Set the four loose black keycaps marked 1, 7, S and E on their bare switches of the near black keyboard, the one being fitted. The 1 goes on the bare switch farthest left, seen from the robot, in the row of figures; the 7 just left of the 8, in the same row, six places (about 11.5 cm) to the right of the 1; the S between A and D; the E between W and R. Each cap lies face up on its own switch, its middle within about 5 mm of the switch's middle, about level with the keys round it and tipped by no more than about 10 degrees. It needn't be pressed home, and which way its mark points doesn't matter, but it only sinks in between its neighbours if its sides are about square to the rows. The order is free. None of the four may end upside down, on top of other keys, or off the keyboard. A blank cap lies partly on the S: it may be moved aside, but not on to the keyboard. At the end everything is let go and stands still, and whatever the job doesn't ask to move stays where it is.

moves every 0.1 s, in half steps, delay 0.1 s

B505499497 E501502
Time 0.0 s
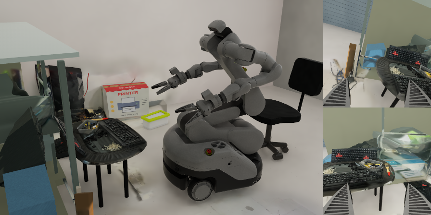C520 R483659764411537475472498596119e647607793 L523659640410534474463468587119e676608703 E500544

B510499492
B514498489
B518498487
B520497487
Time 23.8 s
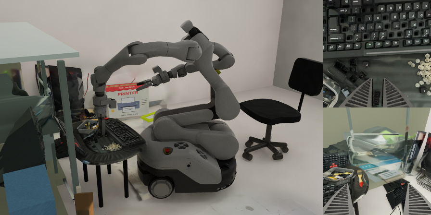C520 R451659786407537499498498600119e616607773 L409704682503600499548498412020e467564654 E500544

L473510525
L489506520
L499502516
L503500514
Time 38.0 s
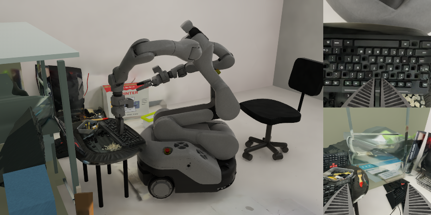C520 R451659786407537499498498600119e616607773 L444702679504600500555498416010e478556631 E500544

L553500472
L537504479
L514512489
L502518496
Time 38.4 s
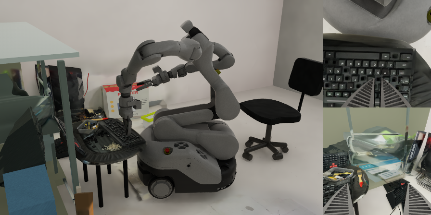C520 R451659786407537499498498600119e616607773 L452703675504600501555498417010e483557623 E500544

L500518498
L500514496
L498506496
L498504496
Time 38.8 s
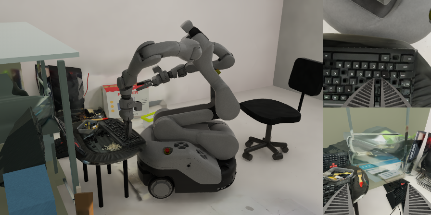C520 R451659786407537499498498600119e616607773 L453706676504600501555499417010e483558623 E500544

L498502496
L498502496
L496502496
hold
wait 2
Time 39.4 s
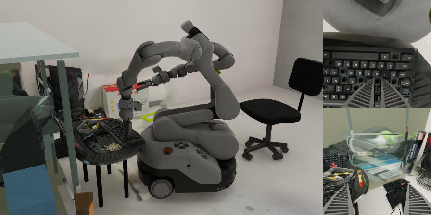C520 R451659786407537499498498600119e616607773 L452706675504600501555498417010e483558623 E500544

hold
L500486500500502500512
L500472500500502500512
L469476517500500500507
L441486534
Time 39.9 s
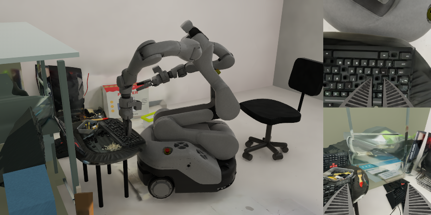C520 R451659786407537499498498600119e616607773 L450703675504600500556498417021e481557625 E500544

L408496550
L398506558
L404512556
L418512553e459542570
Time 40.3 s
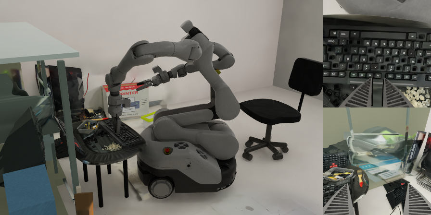C520 R451659786407537499498498600119e616607773 L429703684503600500556498417021e474560637 E500544

L436508545
L454510538
L471504529
L485500523
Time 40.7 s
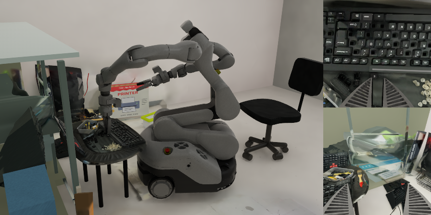C520 R451659786407537499498498600119e616607773 L418705689503600499556498417021e469565646 E500544

L495496518
L501496514
L504494512
L502494512
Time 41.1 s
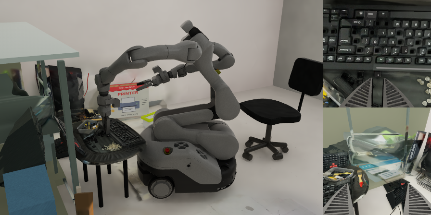C520 R451659786407537499498498600119e616607773 L417705690503600499556497417021e468566648 E500544

L502494512
L502494512
L502496508
L502498504
hold
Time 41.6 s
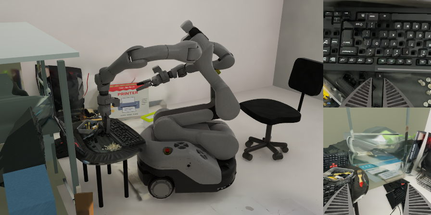C520 R451659786407537499498498600119e616607773 L417705691504600500555498417021e468566648 E500544

hold
L502504502500502500500
L504508502500506500500
L506512502500508500500
L506514498500508500500
L504512494
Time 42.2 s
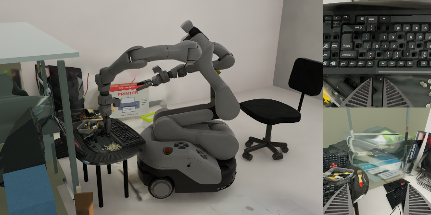C520 R451659786407537499498498600119e616607773 L418706693504600501552499415021e468567649 E500544

L500514492
L498516490
L500518490
L500516490
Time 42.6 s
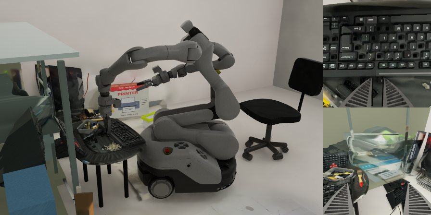C520 R451659786407537499498498600119e616607773 L418707693504600502551499414021e468568649 E500544

L500516490
L500518488
L500518488
L500516488
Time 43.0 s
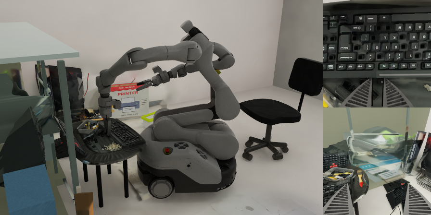C520 R451659786407537499498498600119e616607773 L418709693504600502552499414021e468569649 E500544

L500514490
L500512490
L500512488
L500512488
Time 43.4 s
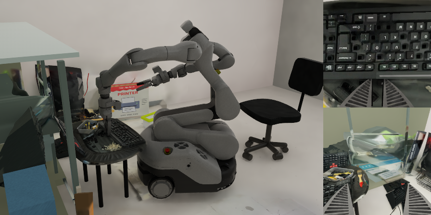C520 R451659786407537499498498600119e616607773 L418710693504600502552499414021e467570650 E500544

L500510488
L500510488
L500510488
L500512488
L500500500500500500500
hold
L500500498
L500498498
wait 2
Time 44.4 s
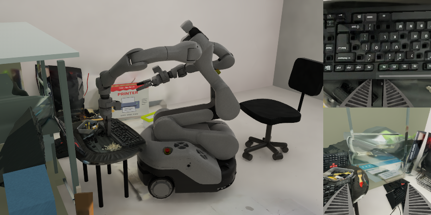C520 R451659786407537499498498600119e616607773 L418710693504600502551499414021e467570650 E500544

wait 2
L500500494
L500500488498498500500
L498500488496498500500
L498502492
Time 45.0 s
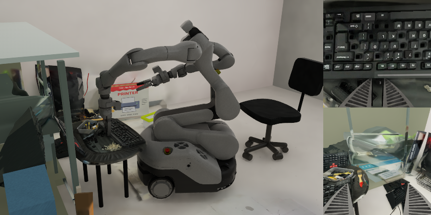C520 R451659786407537499498498600119e616607773 L419710692504600501552499414021e468570649 E500544

L498504496
L498504498
L498502498
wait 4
L498504500
L498506500
L502508500
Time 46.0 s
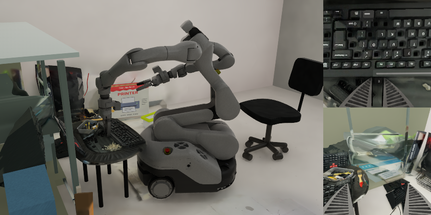C520 R451659786407537499498498600119e616607773 L418711691504600500552498415021e467570650 E500544

L502506500
L500504500
L500504500
hold
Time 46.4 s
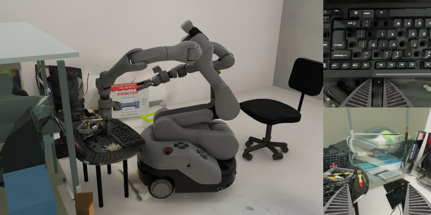C520 R451659786407537499498498600119e616607773 L418712691504600500552498415021e467570650 E500544

hold
hold
hold
hold
L500502500
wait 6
L500502500500500502489
L500502500500500502489
L500500498500500500495
L500500498
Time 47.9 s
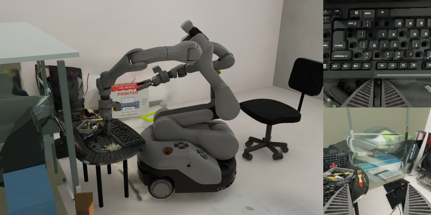C520 R451659786407537499498498600119e616607773 L418712691503600500552499415013e467570650 E500544

hold
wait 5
L500492500
L500482498
L500462500
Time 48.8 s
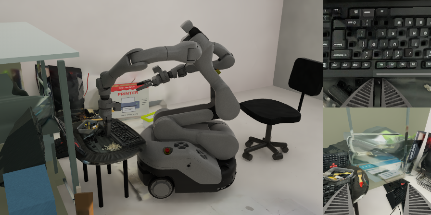C520 R451659786407537499498498600119e616607773 L418711691503600500552498415013e468570649 E500544

L500448504
L518452495502498500500
L537460487
L551476474
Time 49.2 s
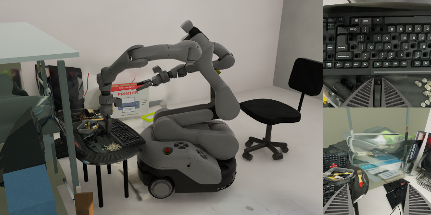C520 R451659786407537499498498600119e616607773 L423703689504600500552498415013e470564644 E500544

L557488468500496500500
L547492472
L547492474
L553494470
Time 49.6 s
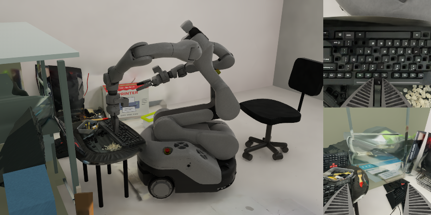C520 R451659786407537499498498600119e616607773 L433702684504600500553498415013e474560635 E500544

L547494476
L541494478
L539494478
L537494479
